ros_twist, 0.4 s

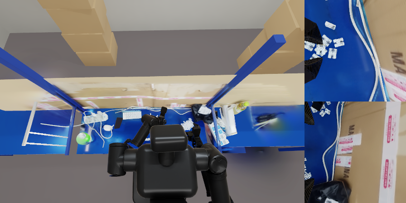R 263 -221 183, 80 13 -59, 15 -99 -1, 95. L 329 -31 25, 31 -13 -94, -33 -94 2, 27. Camera 15 55 1390, 34 0 -94, -2 -100 -1

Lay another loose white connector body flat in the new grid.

right_twist: {linear: {x: 0.000, y: 0.000, z: 0.000}, angular: {x: 0.00, y: 0.00, z: 0.00}}
right_gripper: {position: 0.095}
left_twist: {linear: {x: 0.005, y: 0.014, z: 0.032}, angular: {x: 0.04, y: -0.02, z: -0.03}}
left_gripper: {position: 0.012}
